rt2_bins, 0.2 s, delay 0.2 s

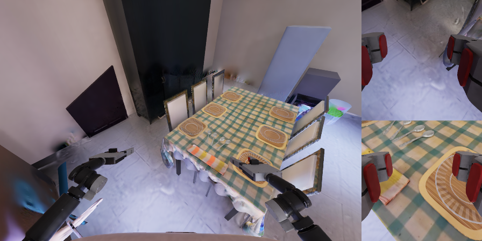R 545 -404 143, 76 2 -65, 2 -100 -1, 106. L 611 424 133, 74 2 -68, 3 -100 0, 106. Base. Camera 77 1 892, 76 1 -66, 1 -100 0

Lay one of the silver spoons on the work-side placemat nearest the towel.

0 128 128 128 128 128 128 0 128 128 128 128 128 128 0 135 125 131
